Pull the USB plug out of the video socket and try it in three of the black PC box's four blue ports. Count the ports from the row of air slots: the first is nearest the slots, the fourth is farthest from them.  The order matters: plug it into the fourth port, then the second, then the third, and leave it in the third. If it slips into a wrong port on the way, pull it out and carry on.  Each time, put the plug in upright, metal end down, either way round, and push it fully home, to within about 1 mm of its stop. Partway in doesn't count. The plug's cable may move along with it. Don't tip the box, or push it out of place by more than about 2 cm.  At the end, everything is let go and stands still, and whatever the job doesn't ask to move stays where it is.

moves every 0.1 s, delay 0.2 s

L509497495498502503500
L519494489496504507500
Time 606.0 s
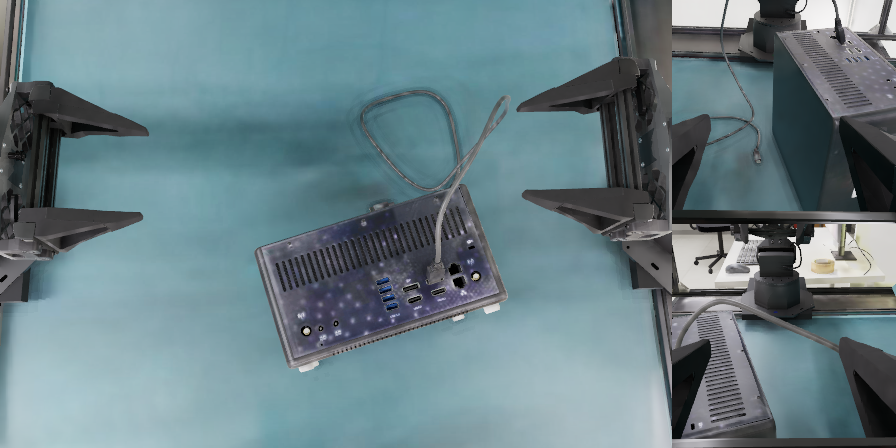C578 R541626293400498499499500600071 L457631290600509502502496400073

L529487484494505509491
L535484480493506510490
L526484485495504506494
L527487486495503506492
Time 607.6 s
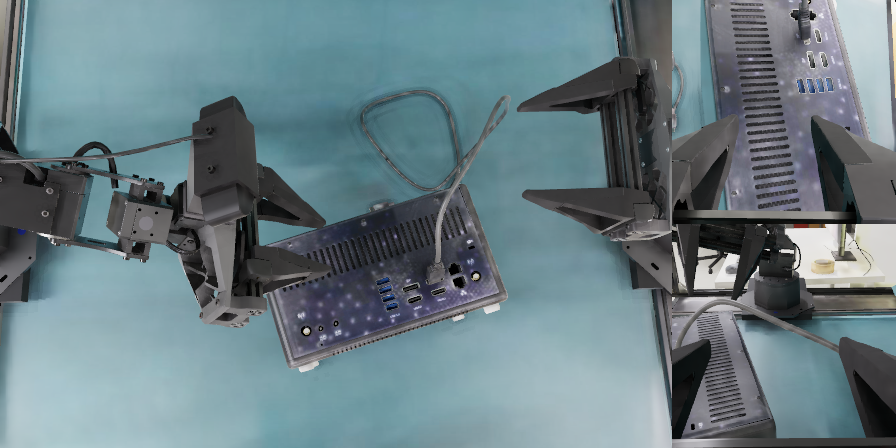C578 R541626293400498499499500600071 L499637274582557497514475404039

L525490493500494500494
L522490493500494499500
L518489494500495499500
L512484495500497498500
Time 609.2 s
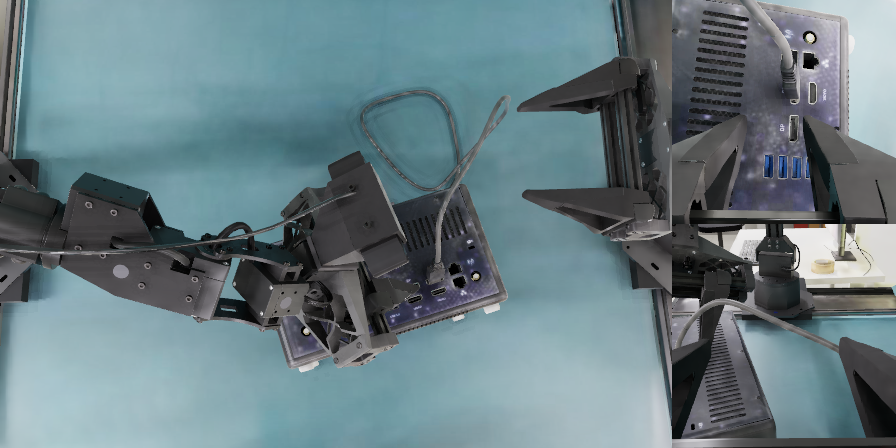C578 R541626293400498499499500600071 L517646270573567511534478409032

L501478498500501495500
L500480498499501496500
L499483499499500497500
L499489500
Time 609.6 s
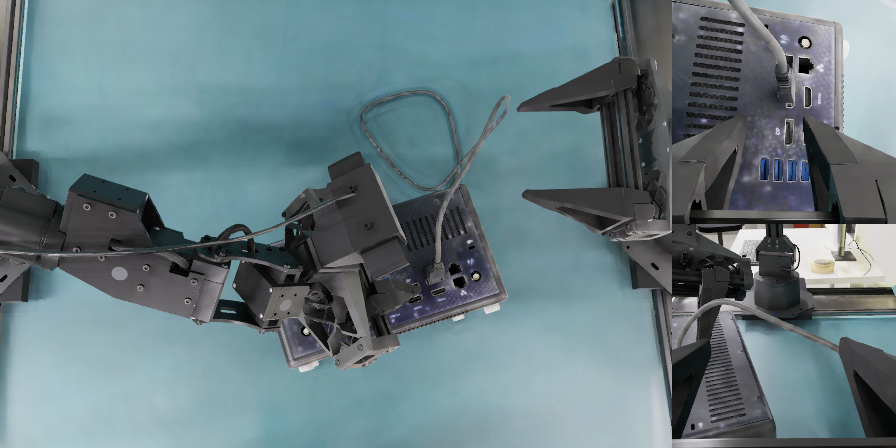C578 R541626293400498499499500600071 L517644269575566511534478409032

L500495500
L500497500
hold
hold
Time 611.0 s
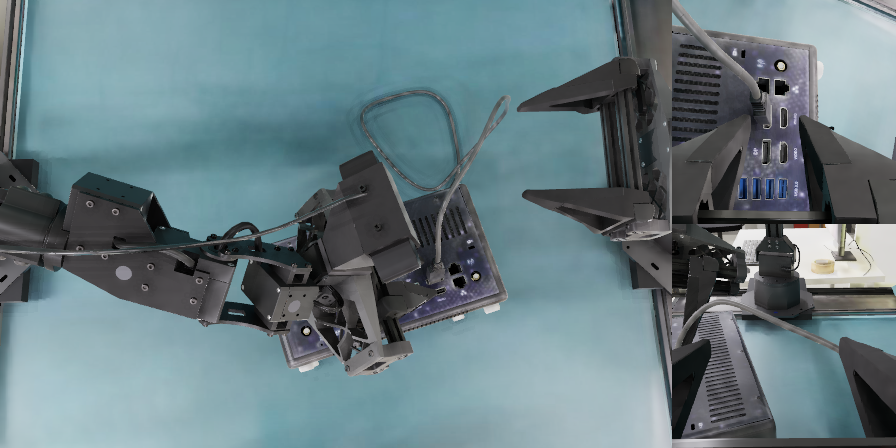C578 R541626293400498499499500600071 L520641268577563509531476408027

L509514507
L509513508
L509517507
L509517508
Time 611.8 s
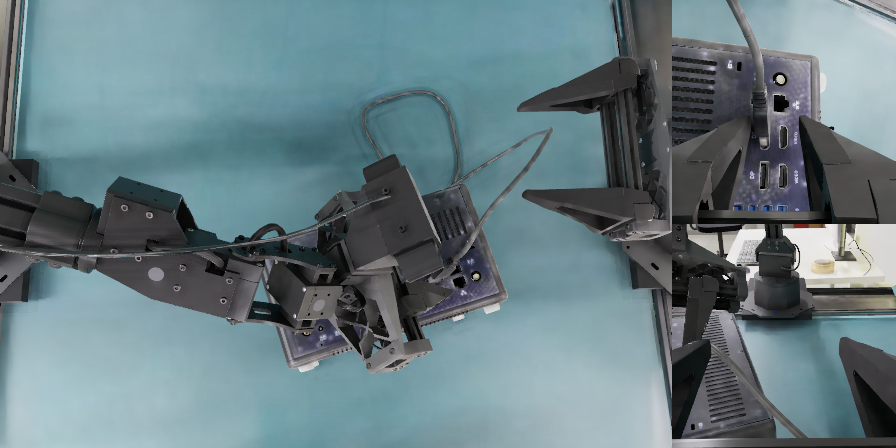C578 R541626293400498499499500600071 L524644268577563509531476408027

L503509506
L503509506
L502506506
L501503503
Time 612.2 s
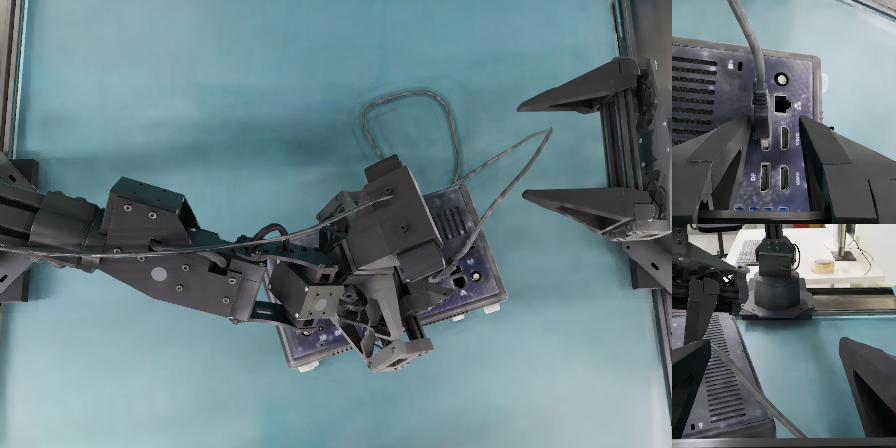C578 R541626293400498499499500600071 L525645269577563509531476408027

L500502501
hold
hold
hold
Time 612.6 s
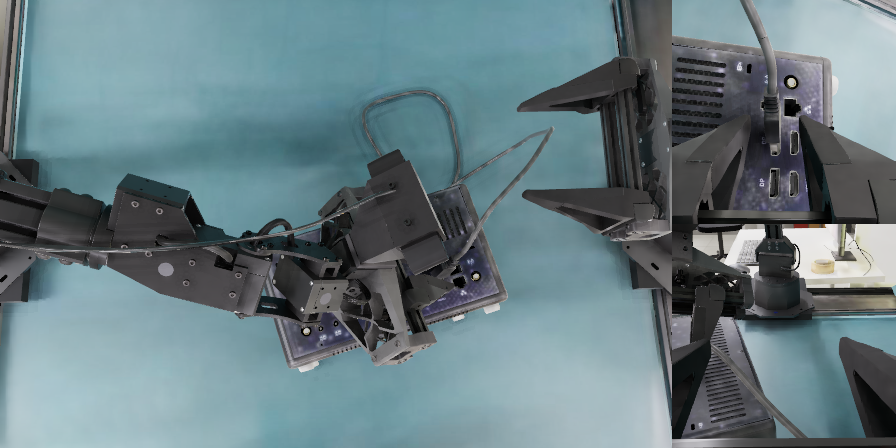C578 R541626293400498499499500600071 L525646270576564510532476408027

L500502502
L501504503
L500503502
L499503501
L499503500
L499503500
L499502500
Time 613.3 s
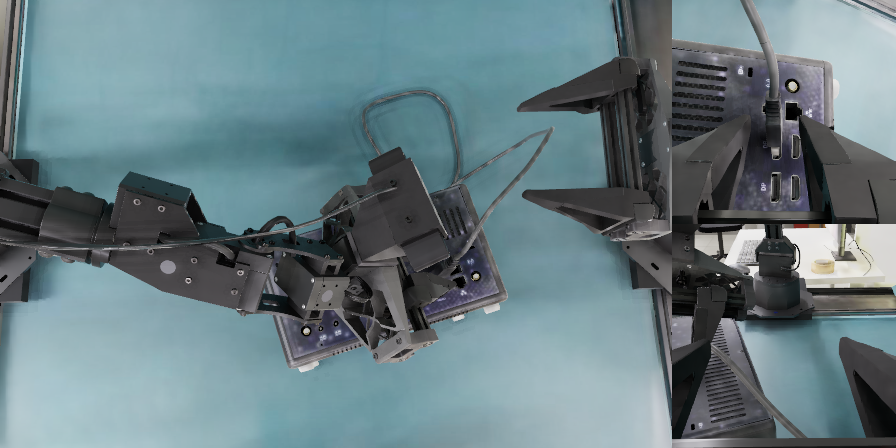C578 R541626293400498499499500600071 L526646270577564510532476408027

L499502500
L499503500
hold
L499502500
L499502500
L499502500
L499502500
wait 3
L500501500500501500473
L499501500500501500473
L500499500500501500486
L500499502500500500493
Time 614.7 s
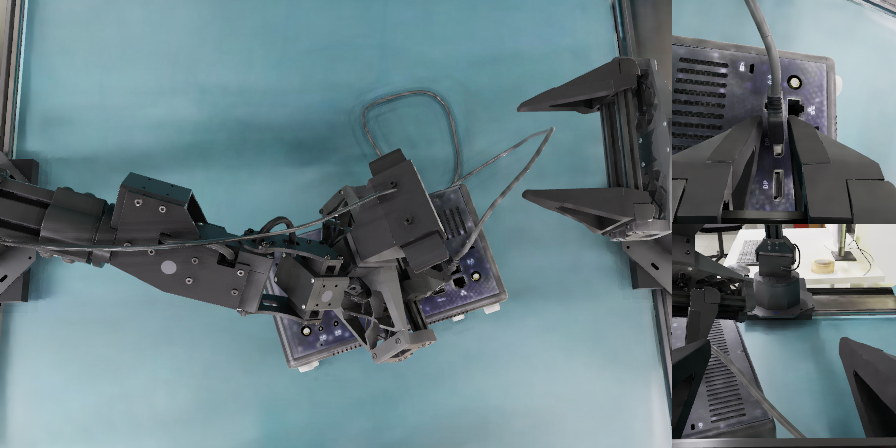C578 R541626293400498499499500600071 L525646270576564510531476408011

L500499502500500500493
L500499502500499500493
L500499502
hold
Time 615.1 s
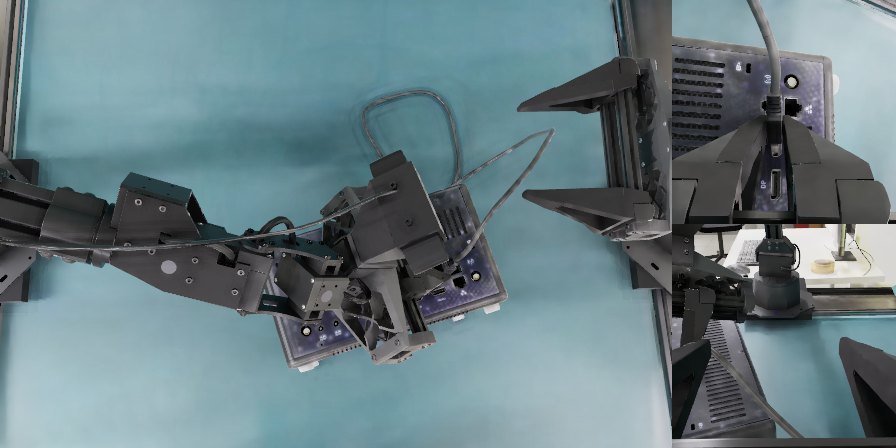C578 R541626293400498499499500600071 L525646270576564509531476408007

hold
hold
hold
hold
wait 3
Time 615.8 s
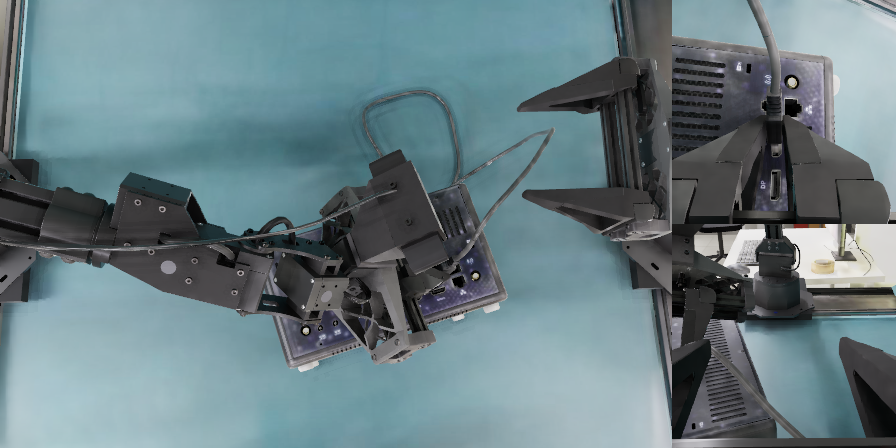C578 R541626293400498499499500600071 L525646270576564509531476408007

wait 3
L500499501500500500514
hold
L500500500500501500496
L501499497500501499490
L500500497500501500495
hold
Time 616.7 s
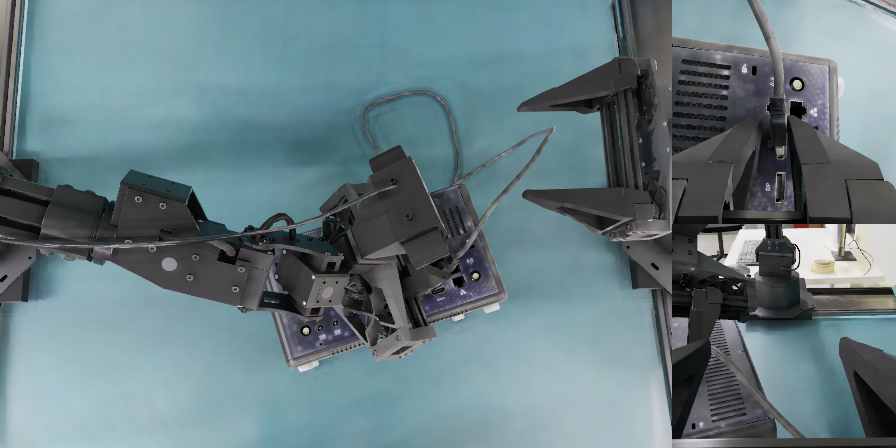C578 R541626293400498499499500600071 L525646271576564510532476408011

hold
hold
hold
hold
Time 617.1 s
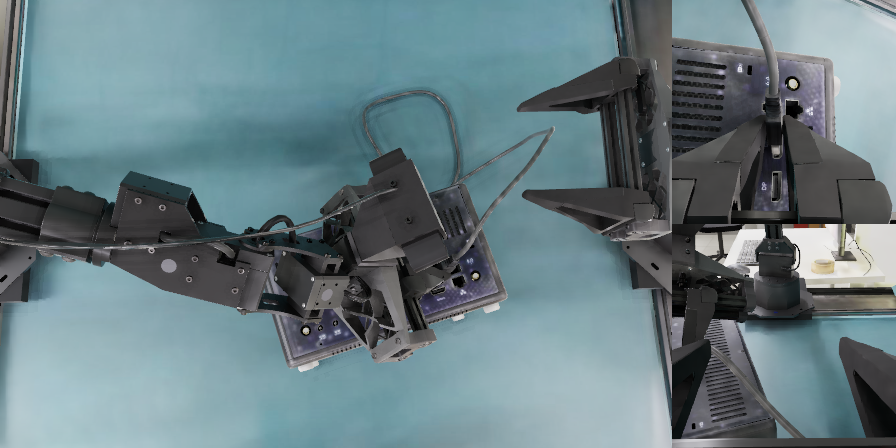C578 R541626293400498499499500600071 L525646270576564509531476408008

L500499501500500500514
L500500500500500501514
L501498500499501503513
L501497498499501505506
L502496499497502508500
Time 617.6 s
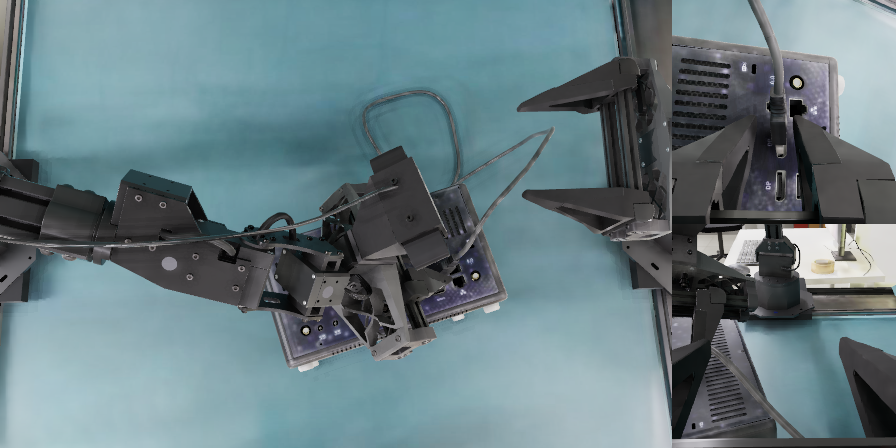C578 R541626293400498499499500600071 L525646271575565509532477408022

L503496497496503511500
L504496497495504514500
L504497497494504516500
L503500496494503515500
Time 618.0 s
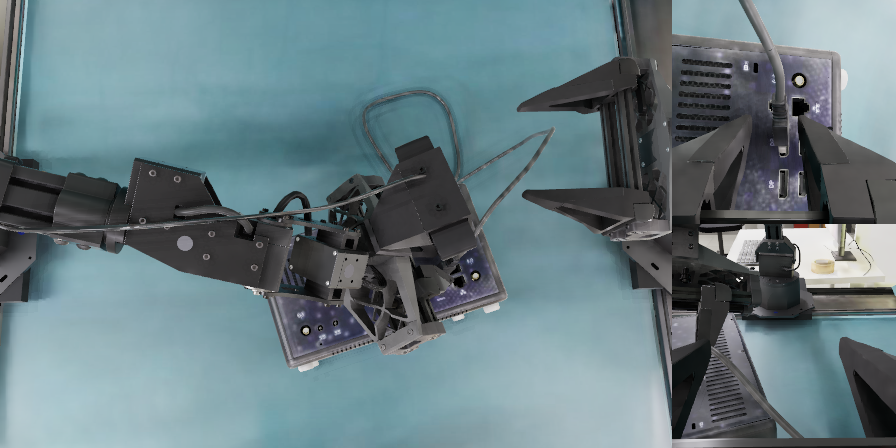C578 R541626293400498499499500600071 L525646271567574506531478408026

L503499496495503514500
L502499495496503511500
L502499496497503509500
L502498496498502504500
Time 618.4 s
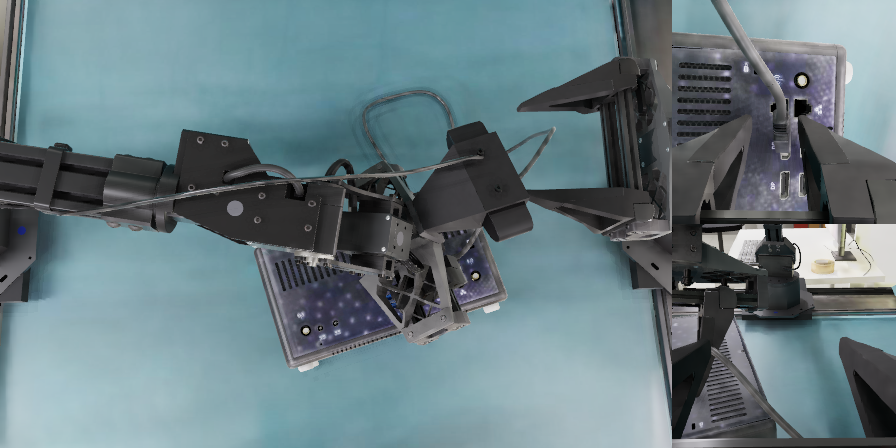C578 R541626293400498499499500600071 L526647272552585499532479408026

L501497496
L501497496
L501498496
L502497496
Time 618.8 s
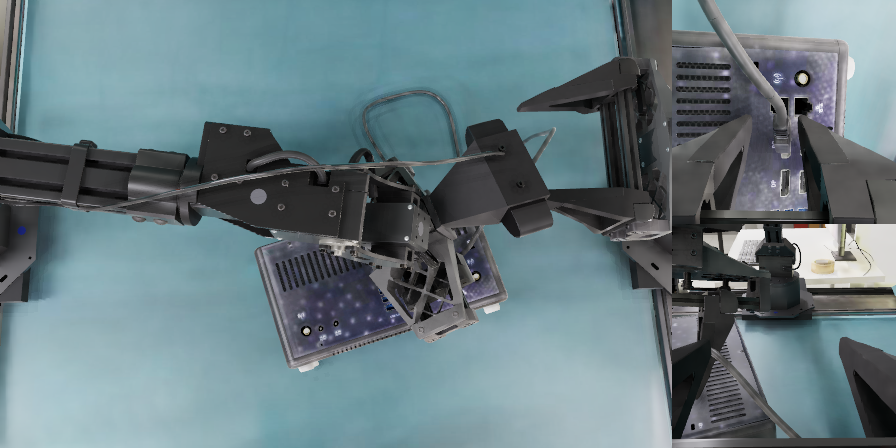C578 R541626293400498499499500600071 L526647271546588496532479408026

L501497497
L501497497
L500498497
L500499498
hold
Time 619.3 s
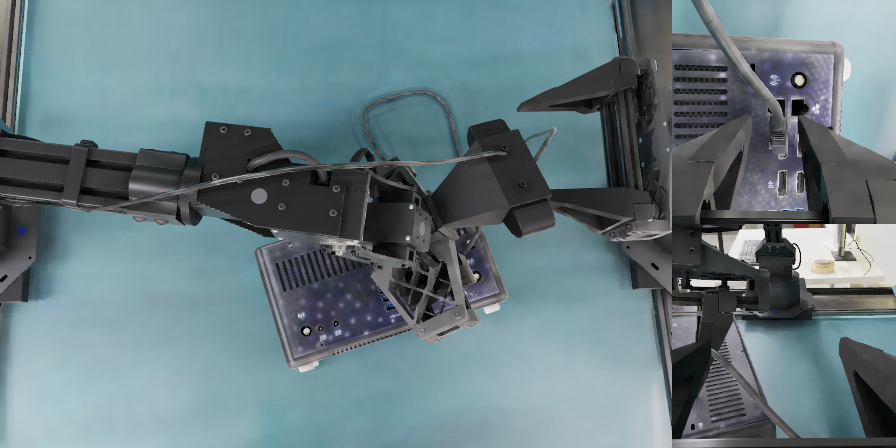C578 R541626293400498499499500600071 L527646271547588496532479408026

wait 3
L500499498500500500495
L501500498500500500495
L501500497500500500476
L500502498500500501478
L499502498499500501491
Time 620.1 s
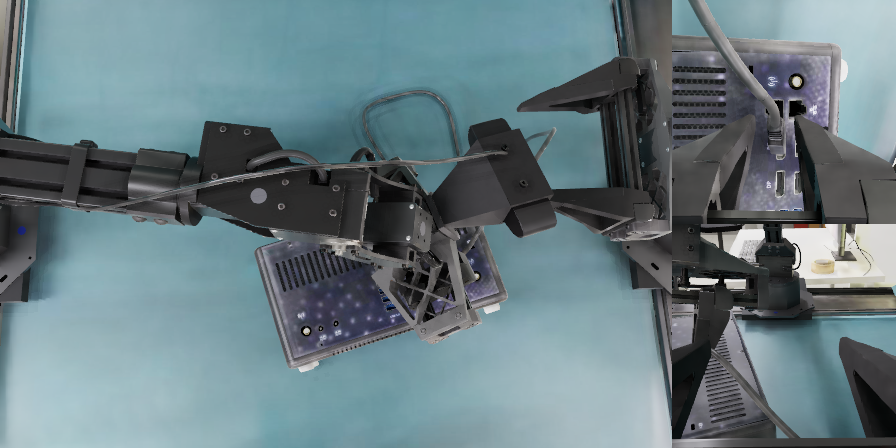C578 R541626293400498499499500600071 L527646271547588496531479408016

L499502499499500501493
L500501500500500501493
L500502500500500501493
hold
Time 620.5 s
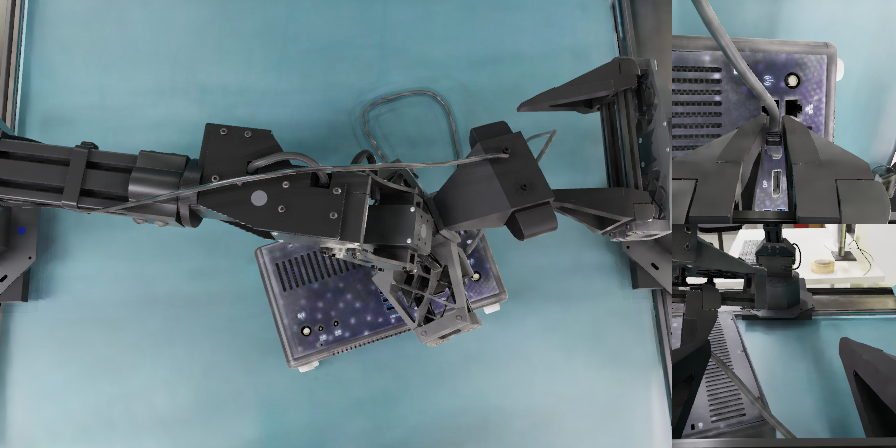C578 R541626293400498499499500600071 L527646270547588496531479407008

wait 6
L500497500500500499493
L501494499500500497493
L503490500499500496493
L504486503499500495493
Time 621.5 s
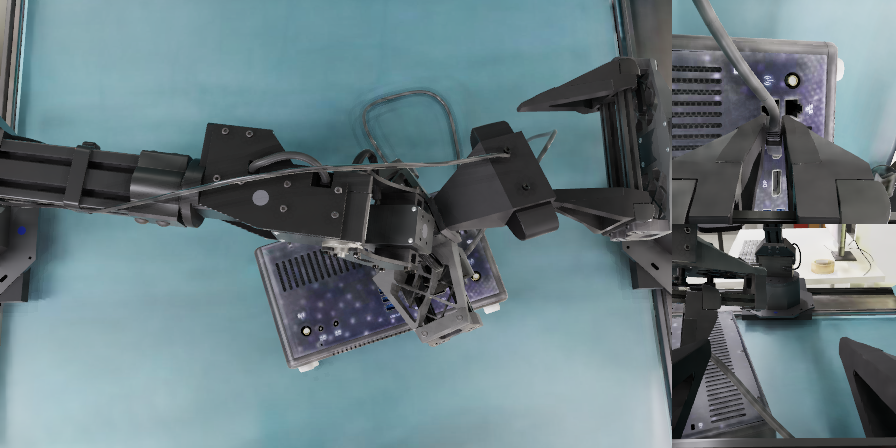C578 R541626293400498499499500600071 L527646271547588496531479407007

L503484501499500494493
L502480501499500494493
L498478498502499492493
L495477497505499490493
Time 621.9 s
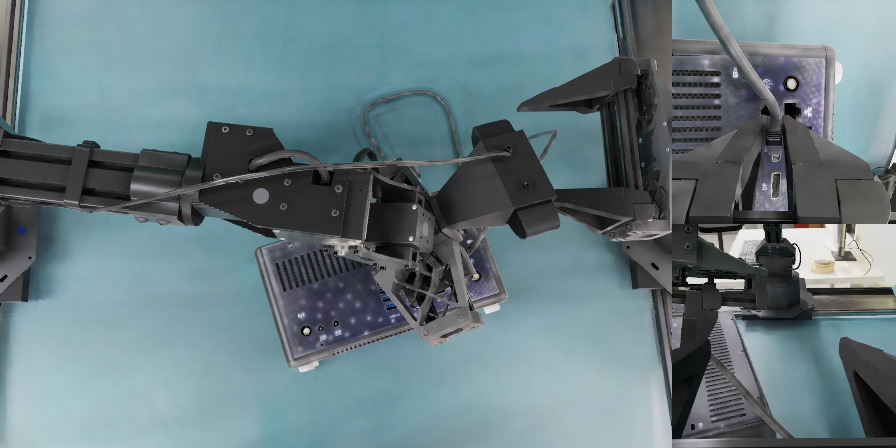C578 R541626293400498499499500600071 L528645271548588495531478407008

L490478494508499489493
L485482490510499489493
L483483489512499488493
L482485489513499488493
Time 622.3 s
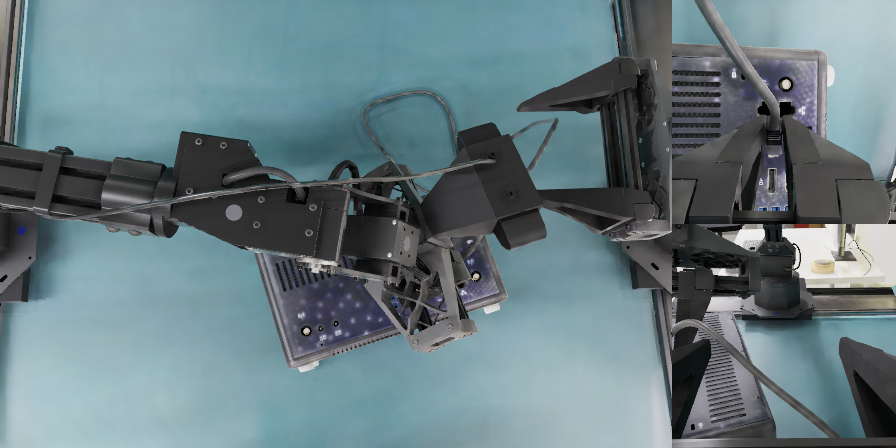C578 R541626293400498499499500600071 L526642270555583501530481407008

L481488490513499488493
L481490491514499488493
L483492492514499488493
L484493492513499489493
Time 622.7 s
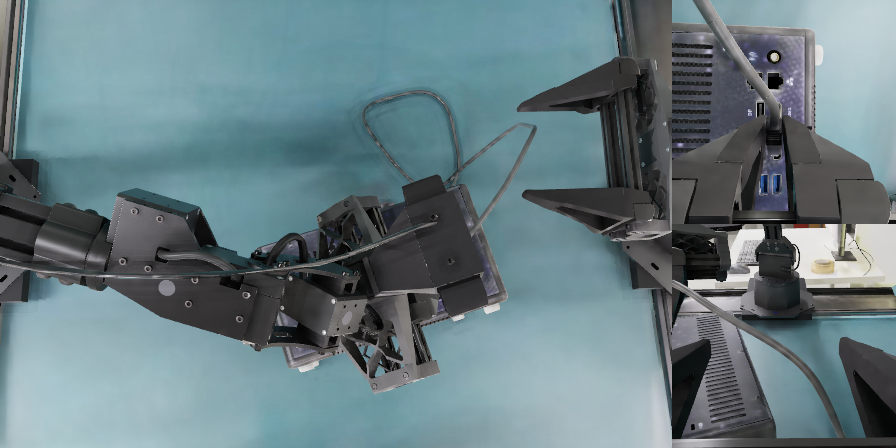C578 R541626293400498499499500600071 L521640265564575515531492405008

L489493496509500492493
L491494498507500493493
L491496499506500494493
L492496500506500495493
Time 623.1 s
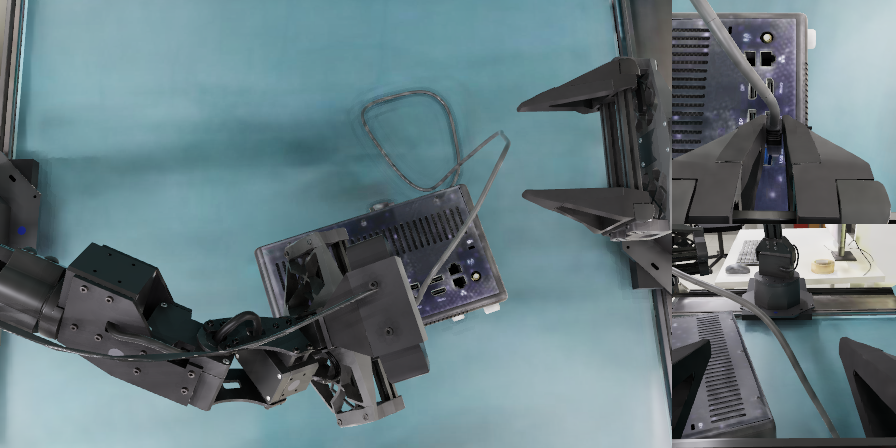C578 R541626293400498499499500600071 L517640262571566524531501405008

L493497500504500496493
L495499502502500497493
L496500505
L497499504
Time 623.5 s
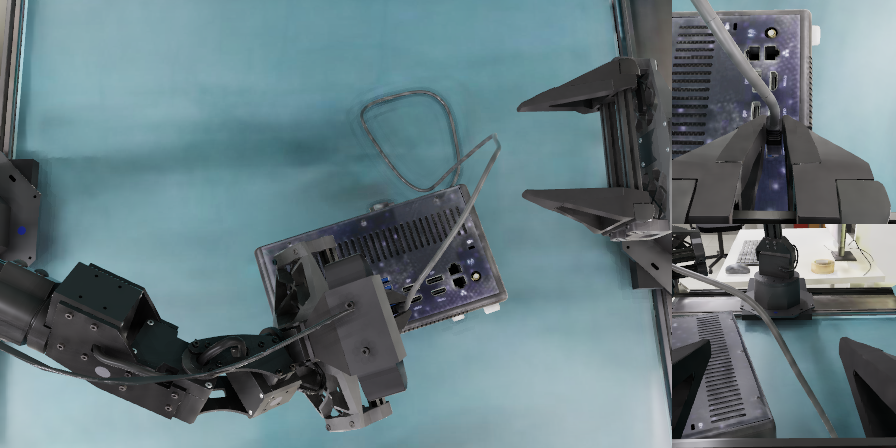C578 R541626293400498499499500600071 L515642261573562528532505405008

L497499504
L497498503
L497497503
L498495503
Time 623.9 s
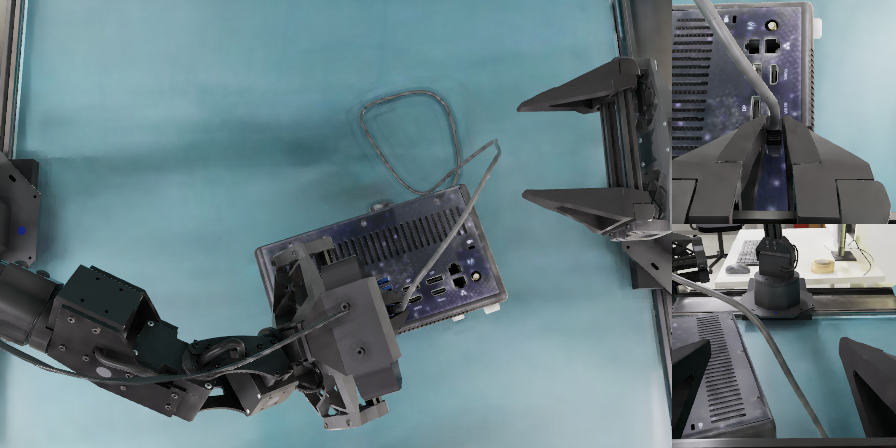C578 R541626293400498499499500600071 L515643262573562528532505405008

L498495502
L498495503
L498495502
L498495502
L498496501
L499498502
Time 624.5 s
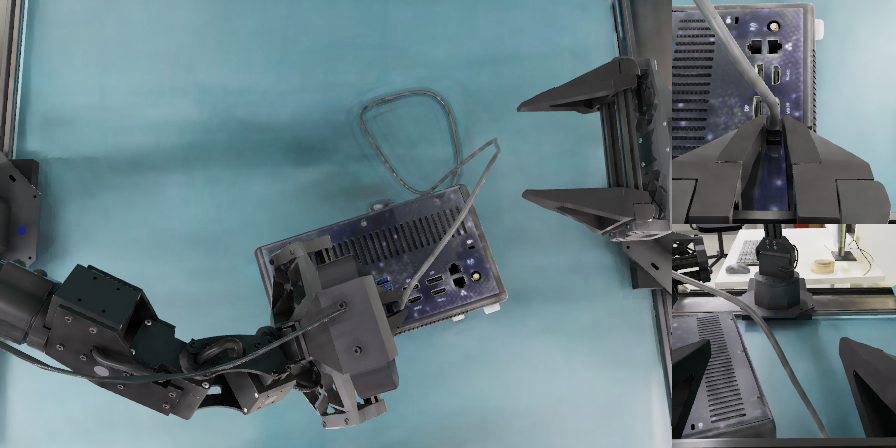C578 R541626293400498499499500600071 L515643262574561528532505405008

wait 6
L500503500
L501504501
L501506500
L501507499
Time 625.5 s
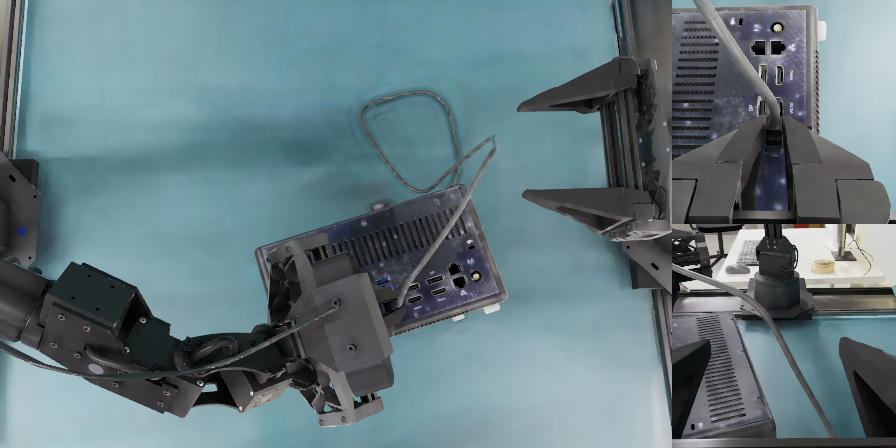C578 R541626293400498499499500600071 L514642262574561528532505405008

L500506499
L500504501
L501503500
L501503500
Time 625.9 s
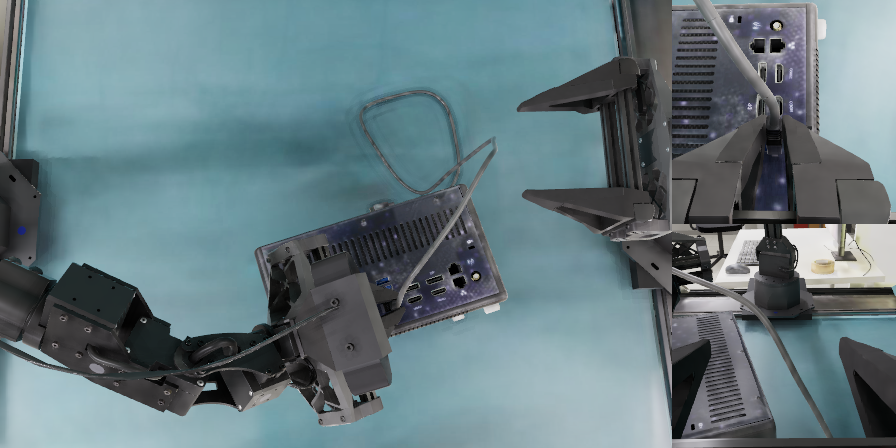C578 R541626293400498499499500600071 L514643262575560528532505405008

L501503500
L501503499
L501503500
L501503500
L501503500
L501503499
L501502500
L500502500
hold
hold
hold
hold
L500502500
L500503500
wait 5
L501502499
L501501498500501500493
L501502497
L501501497
L502502499
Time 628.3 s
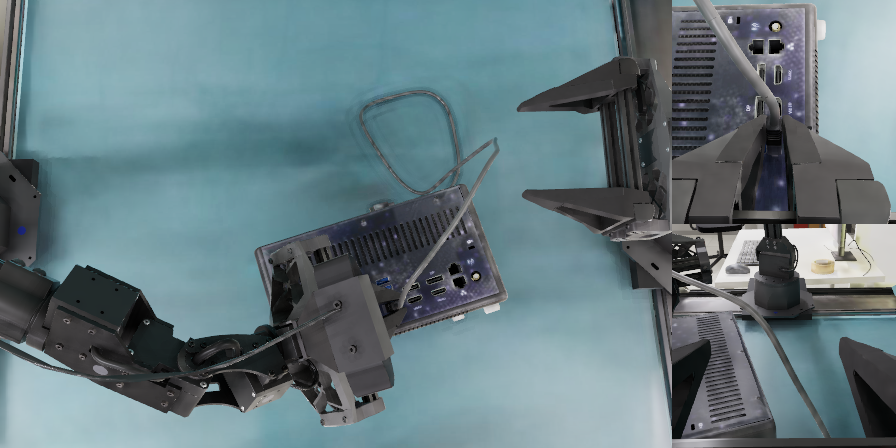C578 R541626293400498499499500600071 L515643262575560529532505405008

L503503499500499501493
L503503500499497500493
L502505502499497500493
L500499501498498497493
L499501501498499496493
L499503500498501496493
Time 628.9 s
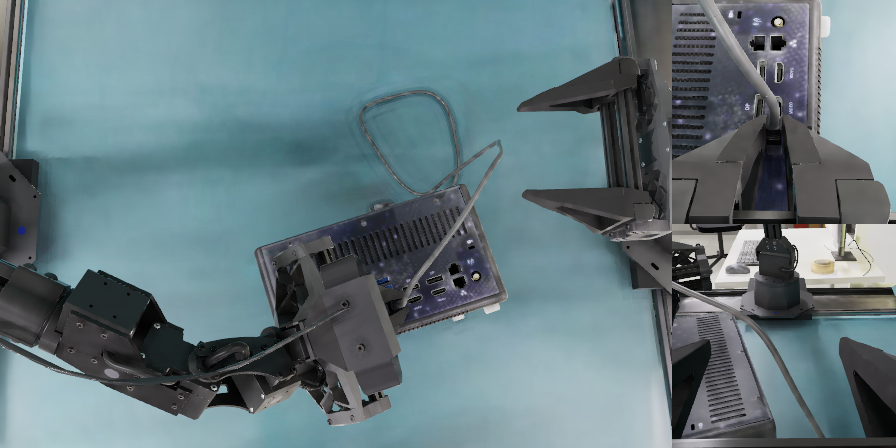C578 R541626293400498499499500600071 L515645262573561530535505406007

L498504500498503496493
L498503500499502497493
L498503500
L499502499
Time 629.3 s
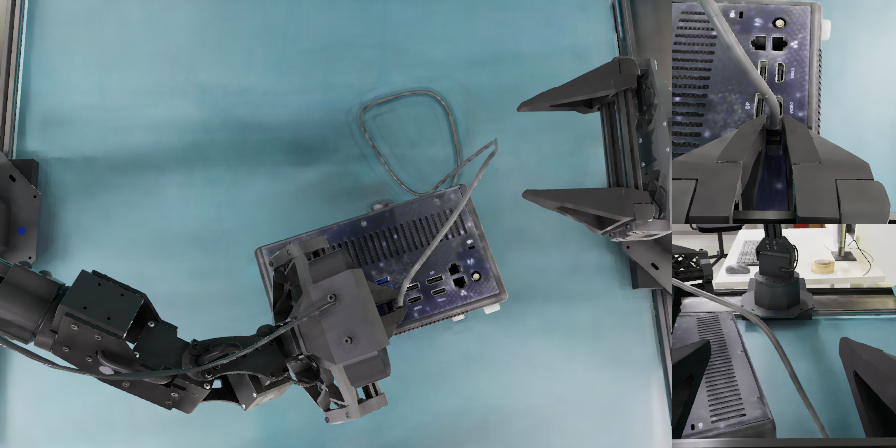C578 R541626293400498499499500600071 L515646263576558529535501406007

L499502500
L499502500
L498502500
L499502500
L499502500
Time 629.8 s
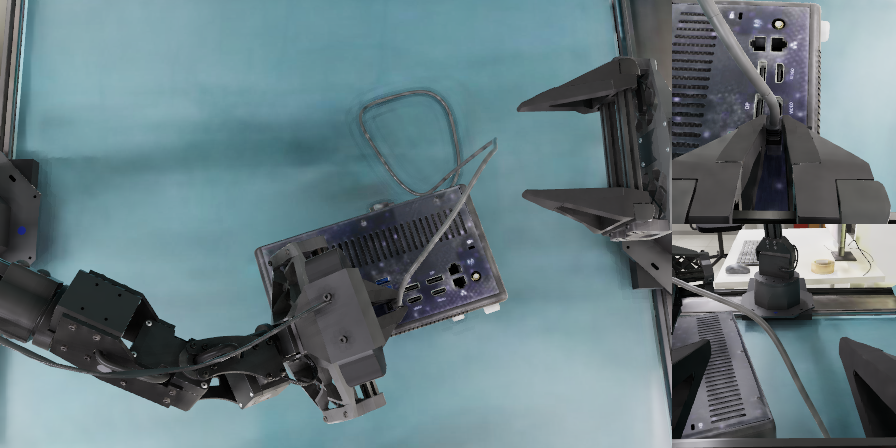C578 R541626293400498499499500600071 L515646263577557529535500406007

L499502500
L499502500
L499503500
L498503500
L499502500
L500498500499501499493
L501494499498501498493
L501490500498501497493
L500486500498500496493
L500481499497501495493
L500477500497501494493
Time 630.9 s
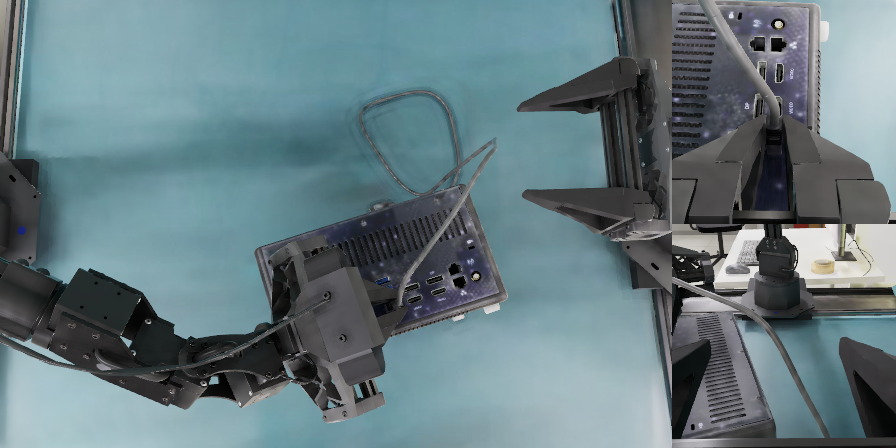C578 R541626293400498499499500600071 L515646263577557528535500406008

L500474500497501494493
L499470500497501493493
L499467503497501495493
L498468505497502497493
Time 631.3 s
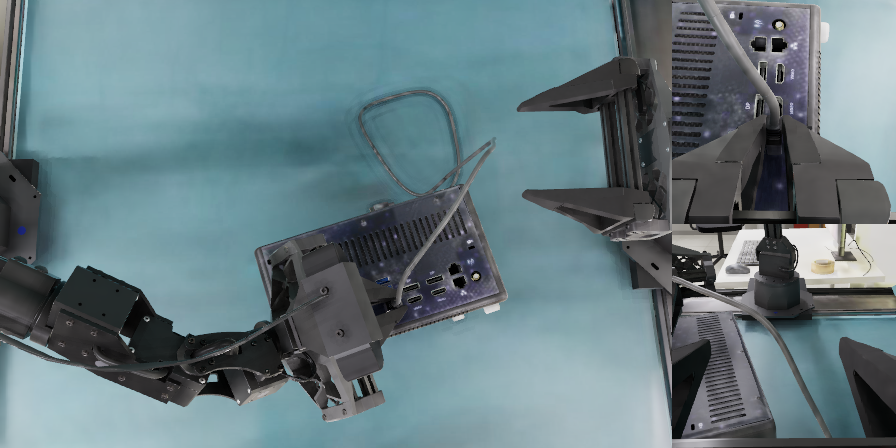C578 R541626293400498499499500600071 L515645263578557527535498406008

L497472508497502500493
L497474511496502500493
L497480513496501500493
L498485512497500500493
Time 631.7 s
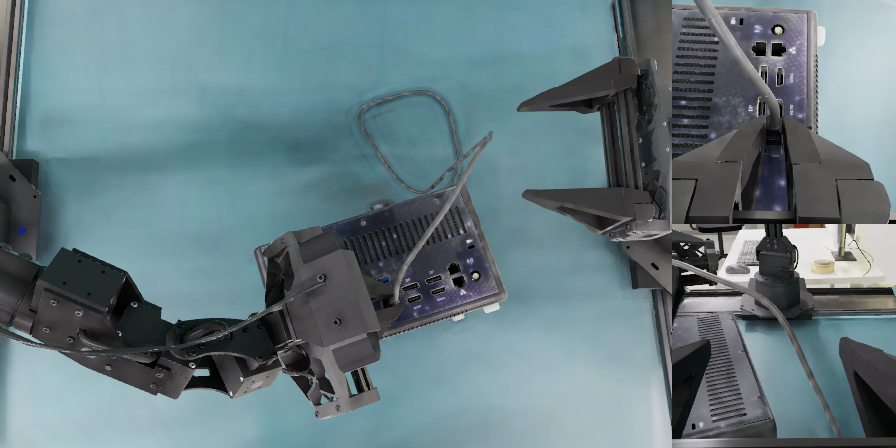C578 R541626293400498499499500600071 L514642263577560524533496406008

L498486509
L500488505
L500489503
L500491502
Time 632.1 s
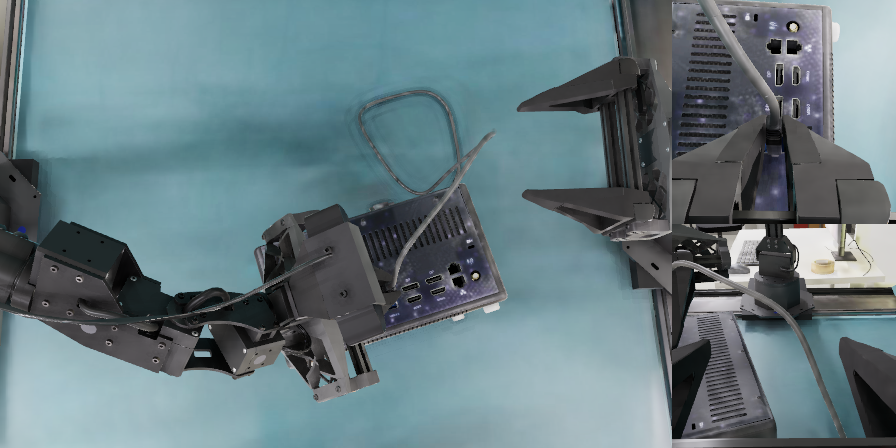C578 R541626293400498499499500600071 L513642266575563522533494406008

L500493502
L499495502
L500494503
L500493502
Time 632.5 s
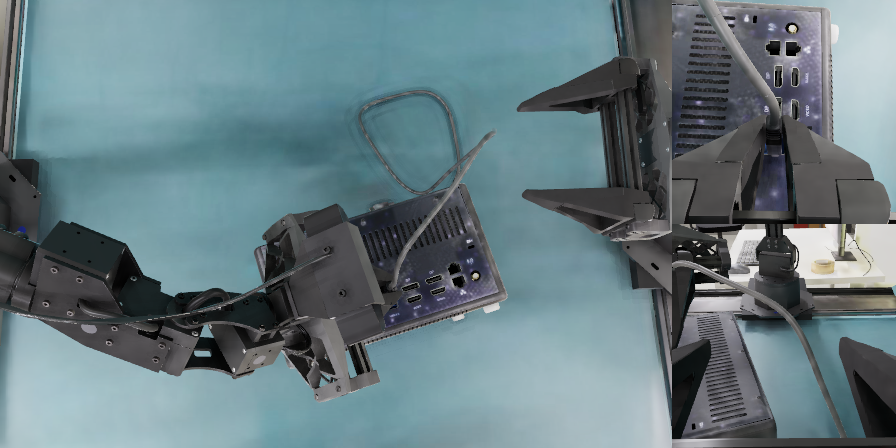C578 R541626293400498499499500600071 L513642266575562522533494406008

L499493503
L499492502
L500493502
L499492502
L499492501
L499494501
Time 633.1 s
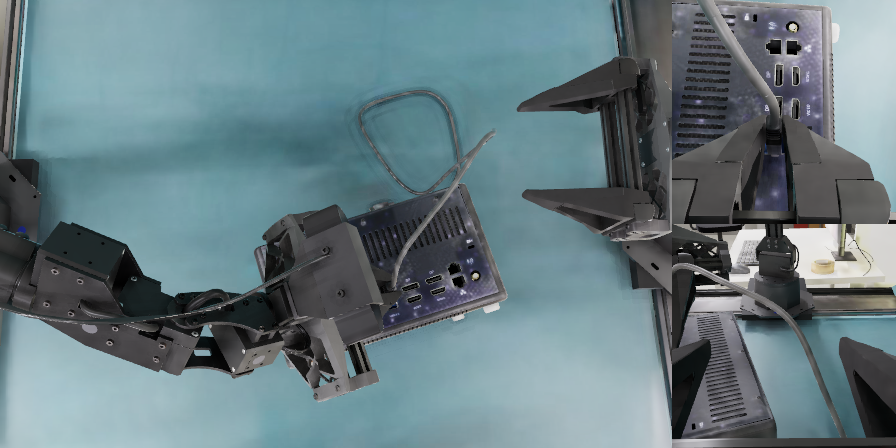C578 R541626293400498499499500600071 L513643266576562522532494406008

L499494502
L500496502
L500498501
hold
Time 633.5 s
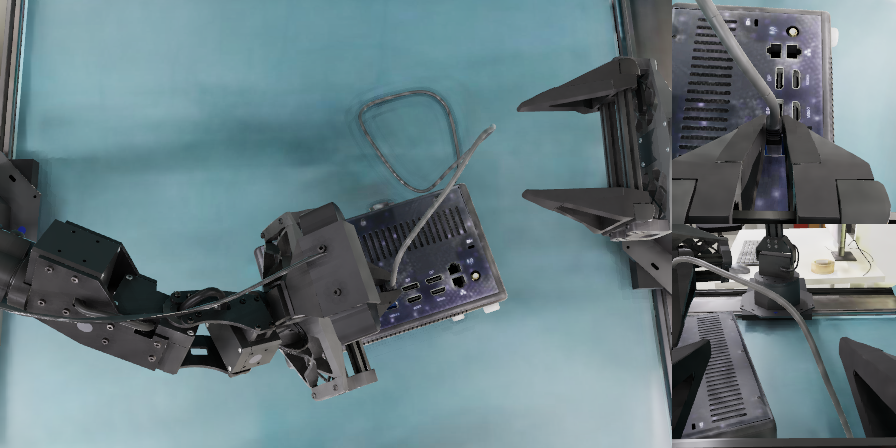C578 R541626293400498499499500600071 L513642266576561522532493406008

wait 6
L500504500
L500507500
L500509500
L500508501
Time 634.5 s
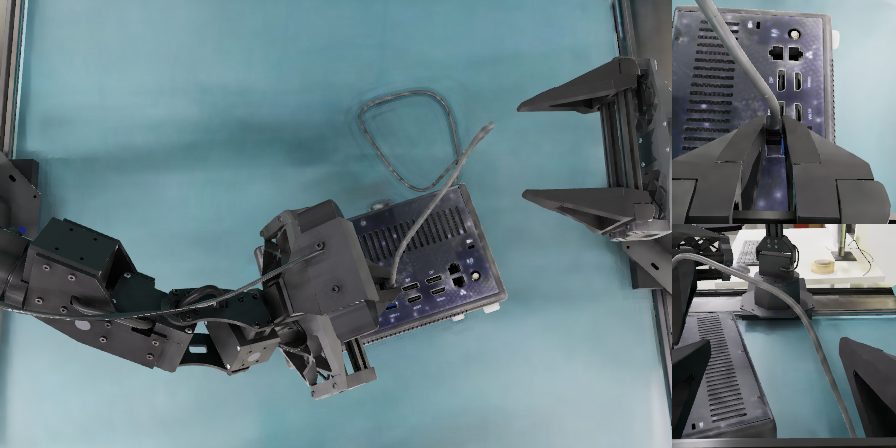C578 R541626293400498499499500600071 L513641266577561522532493406008

L500509500
L501507499
L501506500
L501505500
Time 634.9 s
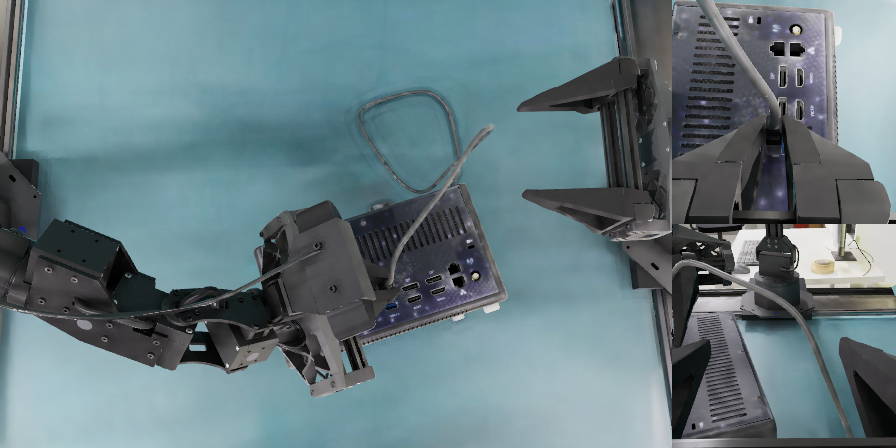C578 R541626293400498499499500600071 L513643266577560522532493406008

L500506500
L500506500
L501505499
L501504499
L501505500
L500503500
L500503499
L500502499
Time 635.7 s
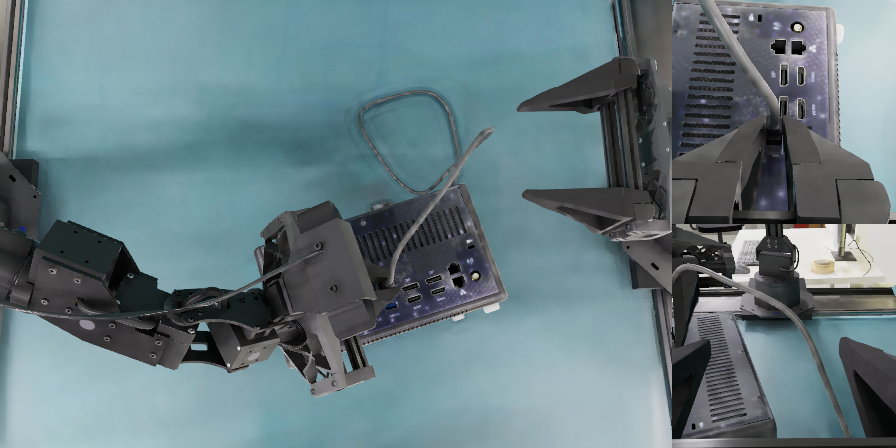C578 R541626293400498499499500600071 L513643267577560522532493406008

L500502499
L500502499
hold
L500502499
hold
L500502500
L500502500
hold
L500502501499499501493
L500502503500498501493
L500502504500497501493
L500502504500497500493
L500502506500496500493
L500502505500497501493
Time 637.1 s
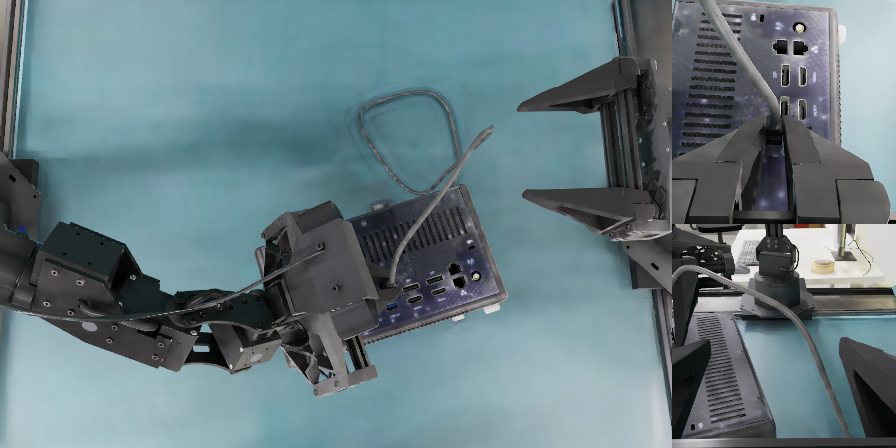C578 R541626293400498499499500600071 L513644267576561523534493406007

L501503504
L502502503
L502504503501500500493
L502504502502501500493
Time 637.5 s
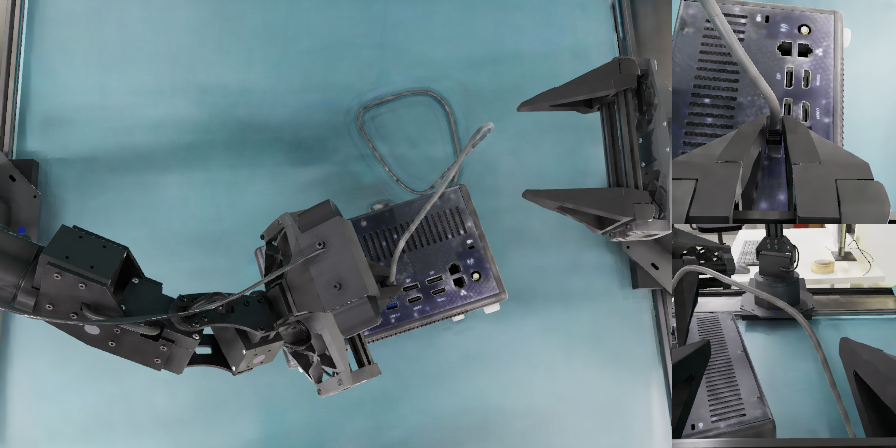C578 R541626293400498499499500600071 L513644267576561524536492407007

L501507500503503500493
L500507499504506499493
L499509498504506499493
L499506498504506498493
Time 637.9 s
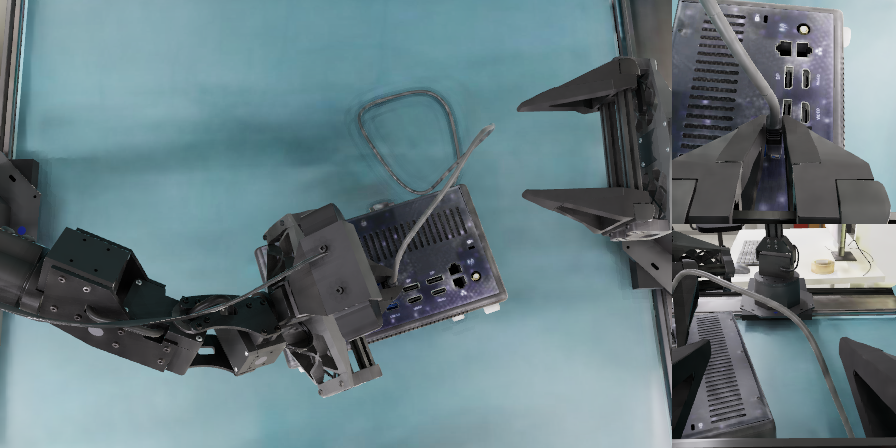C578 R541626293400498499499500600071 L514645267576560524534494406008

L499505498503504499493
L499504499
L499504499
L499504500
